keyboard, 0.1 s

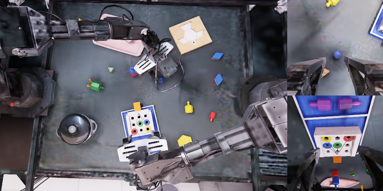R -8 636 -46, -4 97 26, -98 0 -18, 68. L 63 657 186, 32 86 -38, -77 1 -64, 37. Camera 708, 0 99 15, 100 0 0

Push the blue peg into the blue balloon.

L> f2
